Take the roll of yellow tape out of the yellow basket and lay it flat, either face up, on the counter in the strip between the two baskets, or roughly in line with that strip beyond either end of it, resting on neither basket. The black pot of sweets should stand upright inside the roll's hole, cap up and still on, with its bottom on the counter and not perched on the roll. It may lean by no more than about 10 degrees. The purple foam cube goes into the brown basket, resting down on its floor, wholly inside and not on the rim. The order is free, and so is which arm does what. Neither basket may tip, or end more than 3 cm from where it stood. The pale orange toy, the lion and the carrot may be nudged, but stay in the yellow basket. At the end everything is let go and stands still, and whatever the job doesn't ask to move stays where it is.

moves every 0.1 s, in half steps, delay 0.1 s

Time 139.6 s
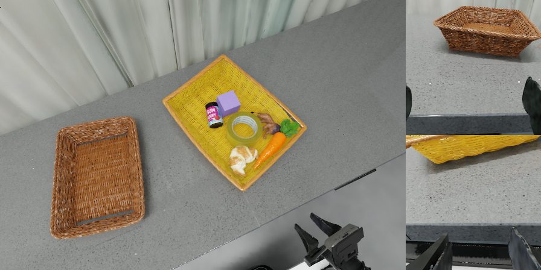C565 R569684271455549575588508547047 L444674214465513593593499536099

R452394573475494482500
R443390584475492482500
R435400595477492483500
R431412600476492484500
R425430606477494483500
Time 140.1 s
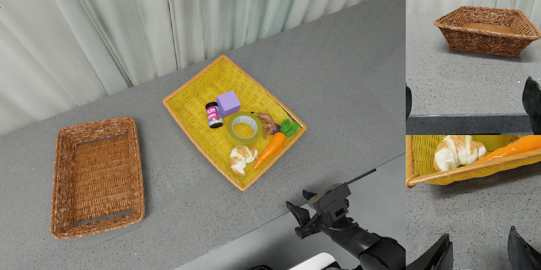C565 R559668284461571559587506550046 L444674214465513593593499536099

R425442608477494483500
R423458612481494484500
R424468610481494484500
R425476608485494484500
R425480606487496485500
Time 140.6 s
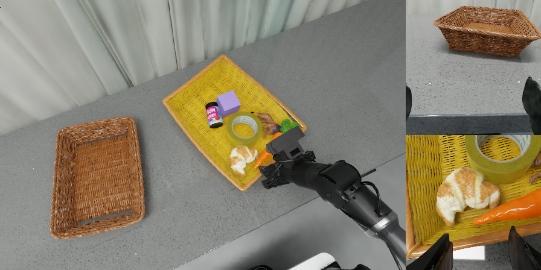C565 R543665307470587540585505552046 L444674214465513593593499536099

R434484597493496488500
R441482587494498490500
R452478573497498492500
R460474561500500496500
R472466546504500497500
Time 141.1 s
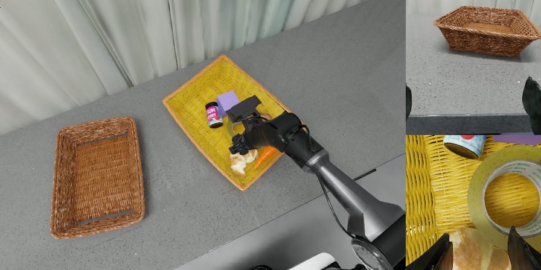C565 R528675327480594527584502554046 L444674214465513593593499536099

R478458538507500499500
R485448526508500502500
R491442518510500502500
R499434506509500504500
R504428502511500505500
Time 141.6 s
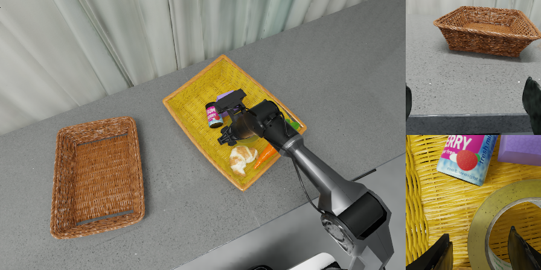C565 R524680333483596524584501554046 L444674214465513593593499536099

R505426498513500506500
R505426498513500506500
R505426498513500506500
R505426498513500506500
R505432498511500505500
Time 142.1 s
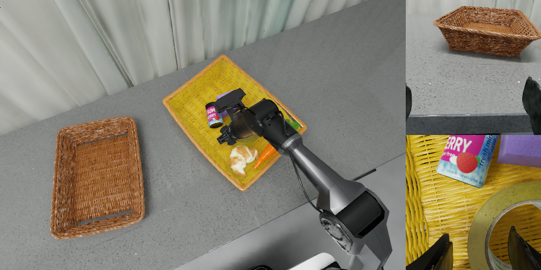C565 R524677333483595525584501554046 L444674214465513593593499536099

R503448499509500504500
R503472499
R501492498
hold
hold
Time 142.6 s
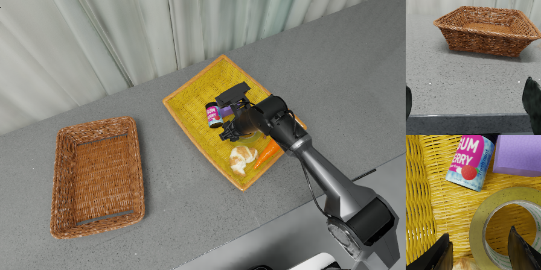C565 R524670333481594529584500554046 L444674214465513593593499536099

hold
R499524502
R498542504
R497550507
R496536509
R494532508
R495534506
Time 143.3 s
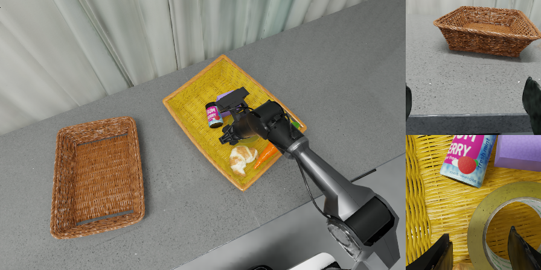C565 R524676333481594529584500554046 L444674214465513593593499536099

R495536506
R495534506
R495530506
R495530506
R497530507
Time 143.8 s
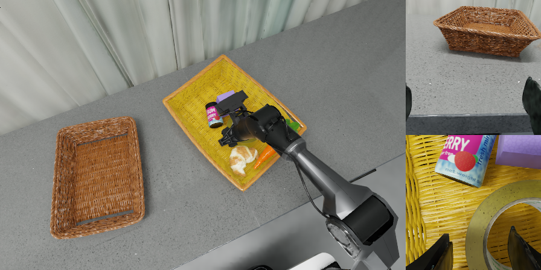C565 R524680333481594529584500554046 L444674214465513593593499536099

R495530506
R496524505500498500460
R497518505500498500460
R496514503500498500469
R498514504500498500477
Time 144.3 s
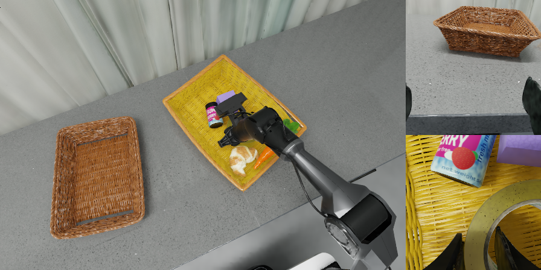C565 R524683333481594529584500554024 L444674214465513593593499536099

R498514504500498500477
R498514504500498500477
R498512504
R499512502
R500512500
R500510500
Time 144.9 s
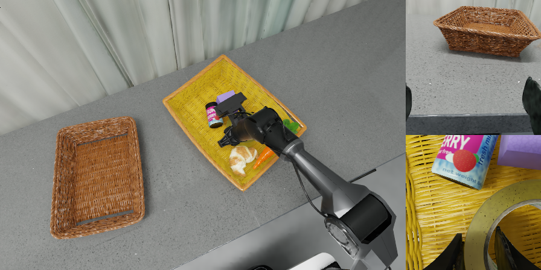C565 R524683334481594530584500555024 L444674214465513593593499536099

R500510500
R500510500
R500510500
R500510500
R499492497
R496474494502500501490
R491440487505498504490
R487408481508496506490
R480372468513494510490
R470340460519492516490
R457338442521486517490
R447352424519484516490
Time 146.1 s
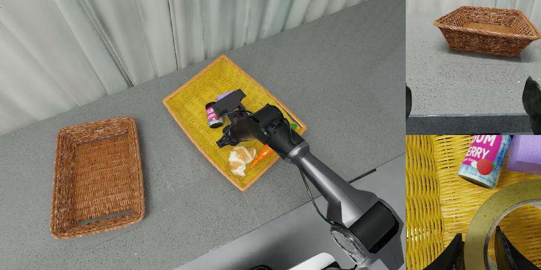C565 R521671329478592531581500558024 L444674214465513593593499536099

R436386406512478512490
R430412394508476511490
R428436391507474508490
R427450388506474507490
R427462388504472506490
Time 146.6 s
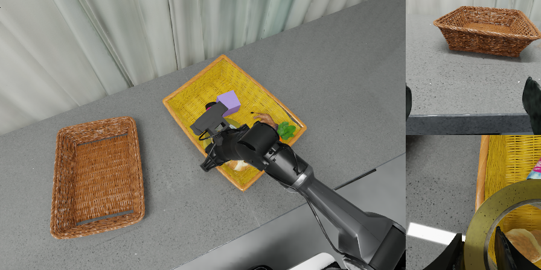C565 R506657310468590530570501572024 L444674214465513593593499536099

R429466389505472504490
R432476395505474504490
R437482399505476504490
R443502414503480504490
R448518427504482502490
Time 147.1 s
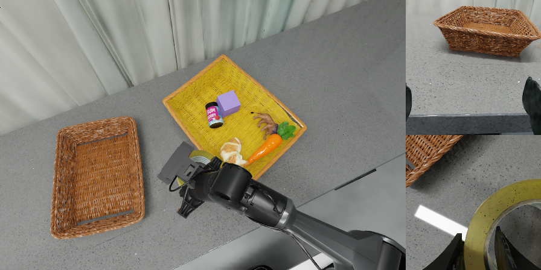C565 R491658286463591521553502585024 L444674214465513593593499536099

R456536448502488501490
R463548461501490498490
R472548476501494498490
R477544483503496499490
R481536489503498499490
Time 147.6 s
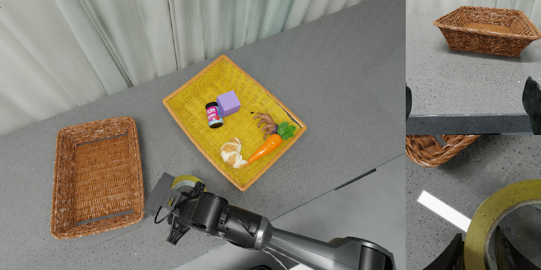C565 R484672275467593515545502589024 L444674214465513593593499536099

R484530492502498501490
R485522495504498502490
R486516498504498502490
R486506498
R487502498
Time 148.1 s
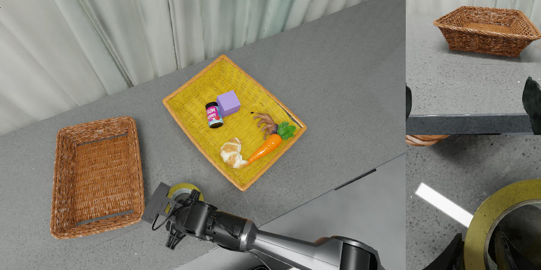C565 R483683273470595513543501590024 L444674214465513593593499536099

R492494498503500504490
R496496500
R498496499
R498494499
R498494499
R500494500
R500494500
R500496500
R500494500
R500496500
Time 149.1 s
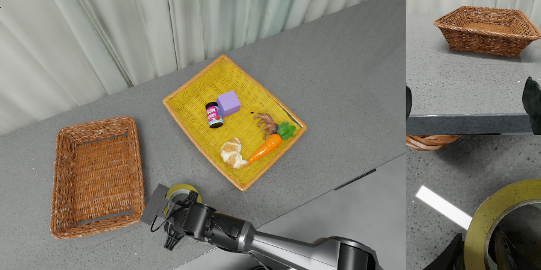C565 R481684272469594514543501590024 L444674214465513593593499536099

R500496500
R500496500
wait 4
R500502500
R500506500
R500510500
R500514500
R500518500
R500522500
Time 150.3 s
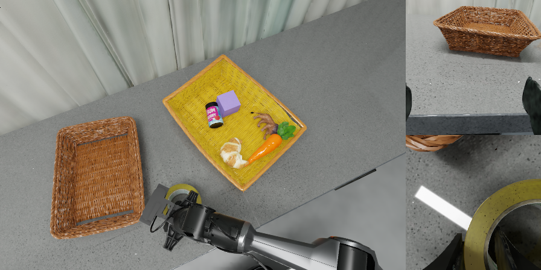C565 R481684272469594514543501590024 L444674214465513593593499536099

R502526501
R500500500
R500500500500500500490
hold
hold
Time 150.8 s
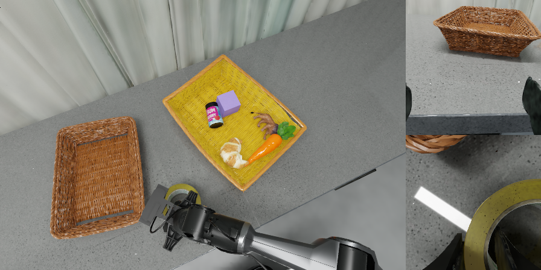C565 R481684273468594515543500590024 L444674214465513593593499536099

hold
R500504500500500500524
R500504500500500500524
R500502500500500500520
hold
hold
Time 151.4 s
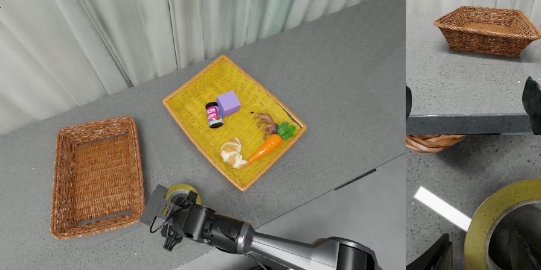C565 R481684273468594515543500590046 L444674214465513593593499536099

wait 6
R500486500504496502500
R500472500507490503500
R500446500514482507500
R500418500522476510500
R503396504530470512500
R505384509534468512500
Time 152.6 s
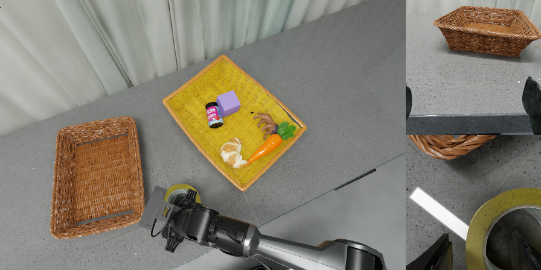C565 R481676273463591519533493594047 L444674214465513593593499536099

R513384524539468507540
R518390537540470504540
R532406564542474495528
R542422588544480492509
R553446613541486484500
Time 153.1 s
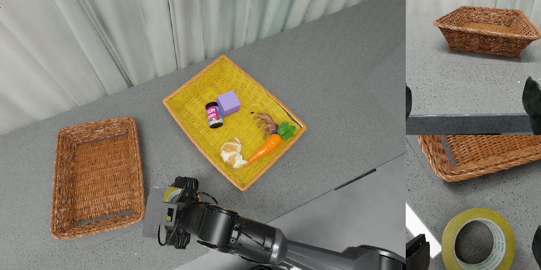C565 R483659279456584531514472595088 L444674214465513593593499536099

R559462627539492479500
R561474633536494475500
R563486634533496472500
R561494633531496468500
R563494634529498467500
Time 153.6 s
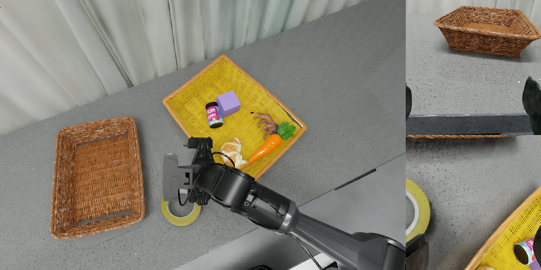C565 R494653304466581548501450586088 L444674214465513593593499536099

R563492634527498466500
R565490635527498466500
R567488634527498466500
R569486634525498465500
R570490633525496461500
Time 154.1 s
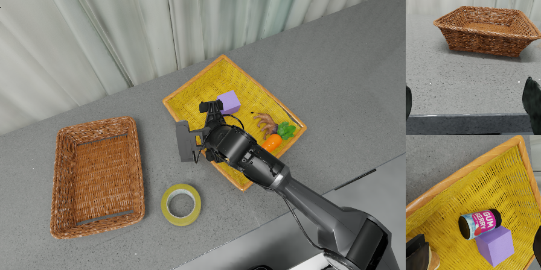C565 R506654330482578560486438577088 L444674214465513593593499536099

R570494628524496458500
R561508606520492458500
R551516584514492460500
R538520555508490464500
R529518536506492469500
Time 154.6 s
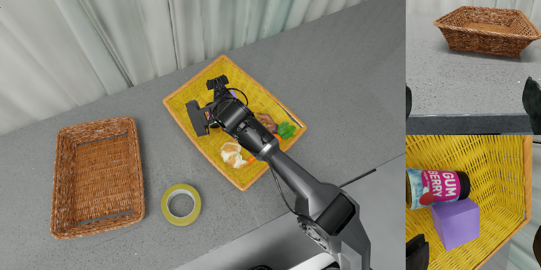C565 R515661352497575566465437569088 L444674214465513593593499536099

R524510520503492475500
R519504511503494479500
R518494509502496486500
R518486509505500489500
R517478506506502492500
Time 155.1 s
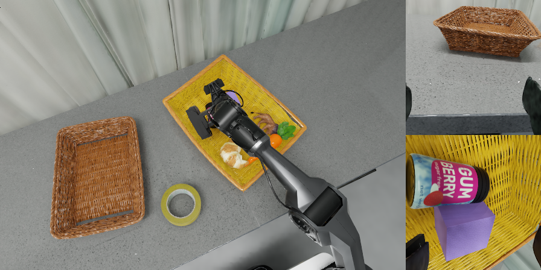C565 R516669355503577564452445568088 L444674214465513593593499536099

R517474506507502494500
R516470503506502496500
R516468503505502498500
R516470503505502498500
R515470505505502498500
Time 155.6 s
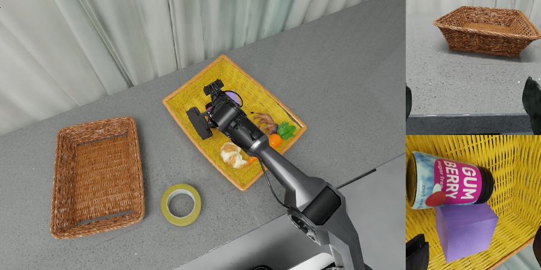C565 R517669355504577564450446568088 L444674214465513593593499536099

R514472504505504498500
R512474503505502498500
R508482502
R504490500
hold
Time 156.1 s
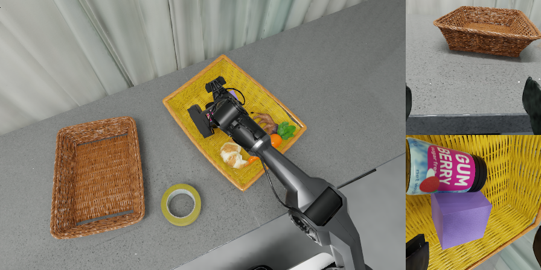C565 R518666356505575566450445567088 L444674214465513593593499536099

hold
R500504500
R500504500
R500504500
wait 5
R503528508496500500500
R504548515491500500500
R504558520488500501500
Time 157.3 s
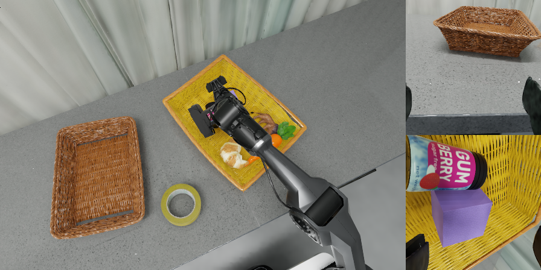C565 R519666356506575566450445567088 L444674214465513593593499536099

R498548514490498502500
R492540512492498503500
R489530510493498506500
R489528510495498506500
R491528509495498506500
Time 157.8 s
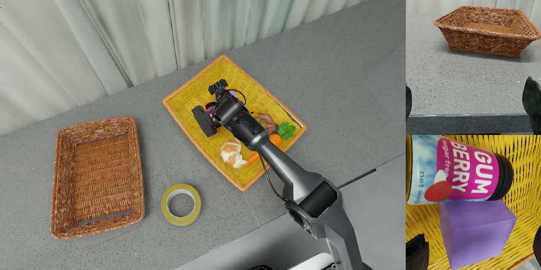C565 R521676359507579560450451571088 L444674214465513593593499536099

R492524507496498505500
R490522506496498505500
R491522505496498505500
R491520505496498505500
R491516505497498505500
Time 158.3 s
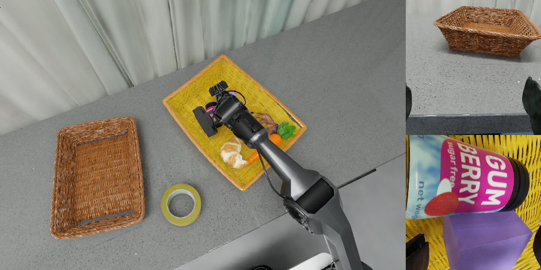C565 R522680360507581558449452572088 L444674214465513593593499536099

R491512505497498505495
R490508502497500505495
R488506501497500505491
R489504499497500505491
R492504498498500504491
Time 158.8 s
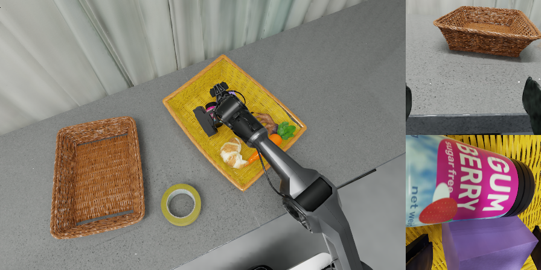C565 R521681361506581558449452572080 L444674214465513593593499536099

R493504497498500504491
R495502497498500504491
R495502497499500502491
R496502498499500502491
R497500501500500500491
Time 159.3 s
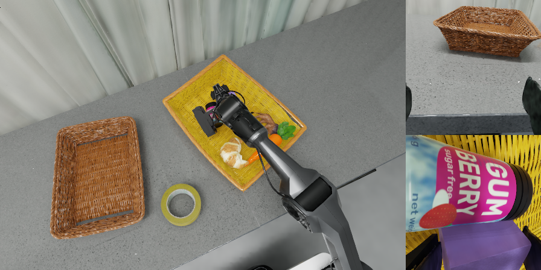C565 R521681360505582557450452572062 L444674214465513593593499536099

R497500501500500500491
R498502499500500500491
R501502498500500500491
R501502498500500500495
R501502498500498500495
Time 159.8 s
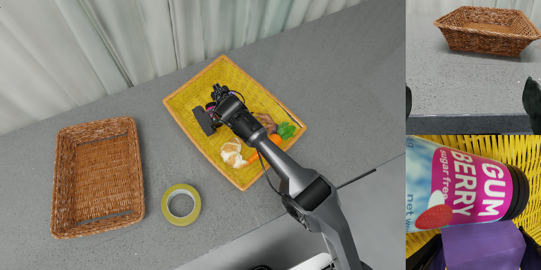C565 R520681361505582558450452572058 L444674214465513593593499536099

R501500498500498500495
R501500498500500500506
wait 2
R501484498500502504500
R502468496501504512500
R504436495505506522500
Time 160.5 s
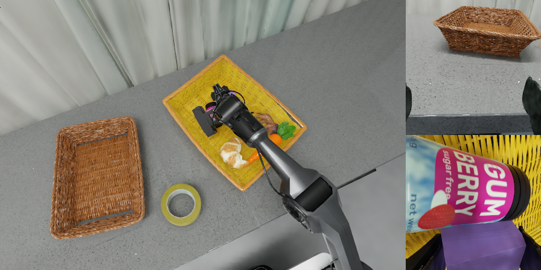C565 R520681360504582558450452572057 L444674214465513593593499536099

R506408492509510533500
R500380491511510543506
R493368488514510551500
R470378475510506553500
R453390464508504554500
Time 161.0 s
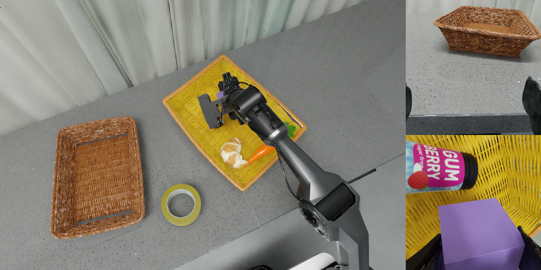C565 R521662357488579561469439573056 L444674214465513593593499536099

R421420447499498553500
R396440433493492552500
R377462424490486550500
R366474419487484547500
R364478418485484546500
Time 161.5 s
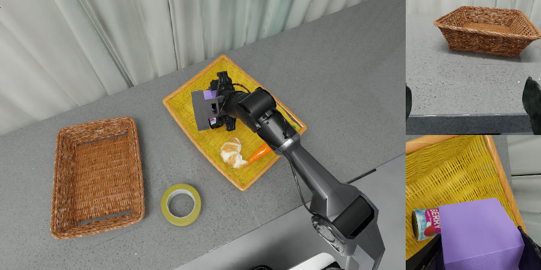C565 R507652346467576556484437576056 L444674214465513593593499536099

R364478418483486545500
R364478418483486545500
R366478419480486546506
R365480421479486545500
R363478420476488546500
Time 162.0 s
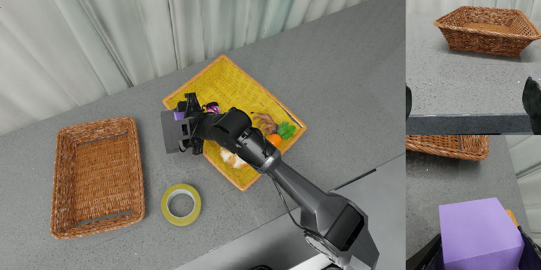C565 R482652328445572543490444582055 L444674214465513593593499536099

R362474417475488548500
R363472415475488548500
R367470417473490547500
R372468420473490547500
R383478425470492545500
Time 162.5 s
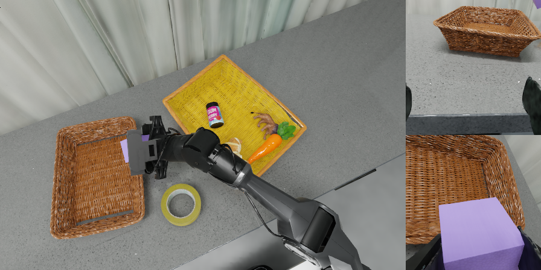C565 R458653311428564526494456590055 L444674214465513593593499536099

R389486430467494542500
R405500440465498537500
R416508447465500532500
R432512457465502528500
R439512465467502524500
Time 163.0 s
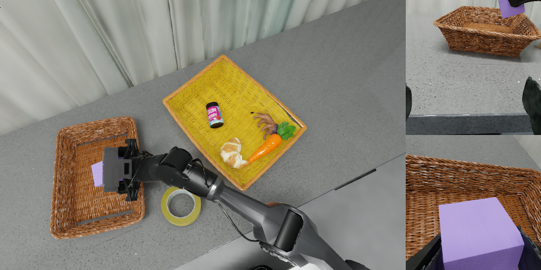C565 R439663297419558511496477597055 L444674214465513593593499536099

R451508472469504523500
R458506476473504520500
R466500479475506519500
R470496484476506518500
R474490485479506517500
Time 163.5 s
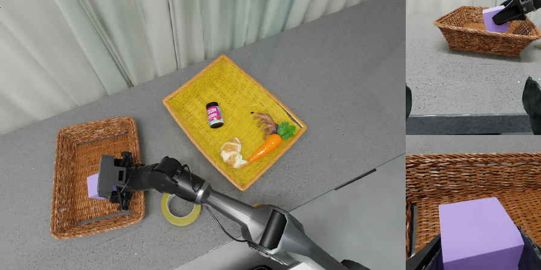C565 R434673294418557505499490600055 L444674214465513593593499536099

R477484487482506516500
R478474490486504516500
R481476489489504515500
R483474490489502515500
R485474489490502513500
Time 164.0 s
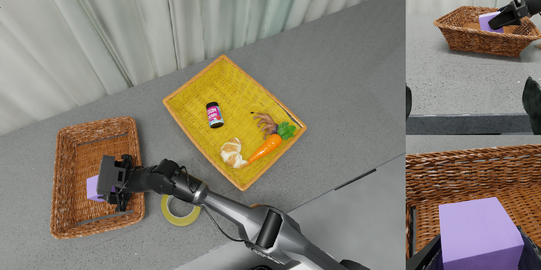C565 R432676293417556504502496600055 L444674214465513593593499536099

R487474490492502512500
R487474490492502512500
R487474490492502512500
R489474490492502512500
R490476493493500510500
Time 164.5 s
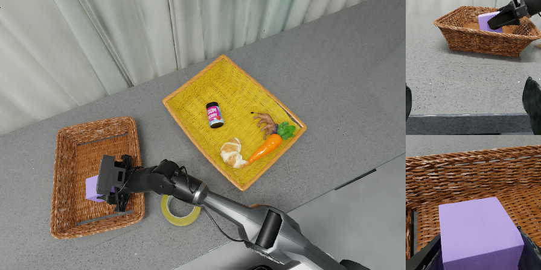C565 R432676293417555503502498600055 L444674214465513593593499536099

R493478497496500509500
R495480497499500506500
R496484498
R499486502
R501488503
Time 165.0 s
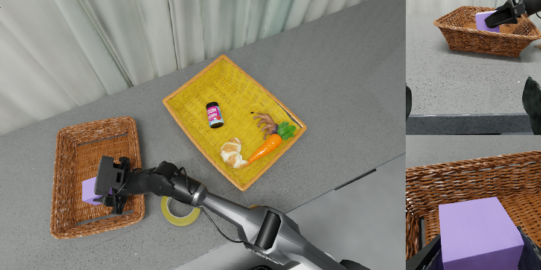C565 R430675291415553501502501600055 L444674214465513593593499536099

R501492503
R501494503
R501494503
R501494503
R501496503
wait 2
